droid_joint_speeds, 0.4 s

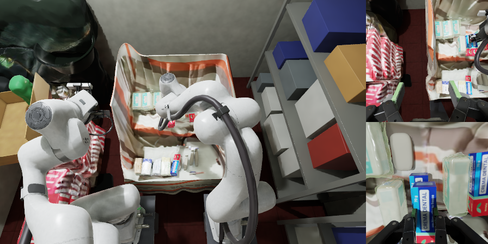R joints 12 29 14 -114 -16 144 39, 564 13 58, 7 -1 -100, 0 -100 1, 30. L joints 15 -63 -1 -159 -9 126 20, 349 315 407, 51 1 -86, 1 -100 0, 83. Camera -82 -38 1125, 47 -1 -88, -3 -100 0

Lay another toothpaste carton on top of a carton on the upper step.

[0.00, 0.00, 0.00, 0.00, 0.00, 0.00, 0.00, 1.00, 0.00, 0.00, 0.00, 0.00, 0.00, 0.00, 0.00, 0.09]
